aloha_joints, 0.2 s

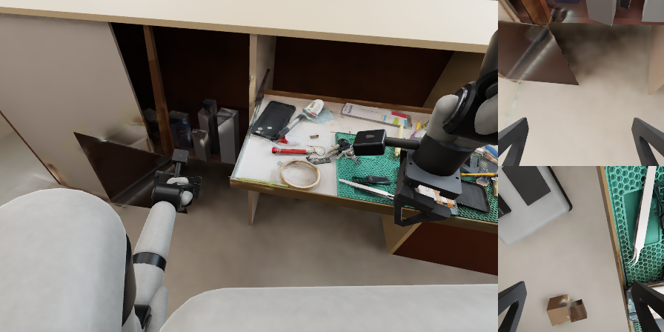R joints -67 84 -61 -149 46 80 -35, 310 -209 85, 0 1 -100, 88 -48 0, 89. L joints 5 13 0 -97 -1 40 0, 598 273 -195, 75 13 -65, -1 -98 -21, 89. Torso joints 478. Base. Camera 63 60 419, 70 -2 -71, -2 -100 1
[0.090, 0.231, -0.005, -1.697, -0.014, 0.691, 0.004, 0.99, -1.177, 1.475, -1.062, -2.604, 0.805, 1.388, -0.612, 0.99, 0.478, 0.000, 0.000, 0.000]

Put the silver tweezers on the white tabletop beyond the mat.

[0.090, 0.231, -0.005, -1.696, -0.014, 0.691, 0.004, 0.99, -1.177, 1.474, -1.062, -2.604, 0.805, 1.387, -0.613, 0.99, 0.478, 0.010, 0.001, 0.004]
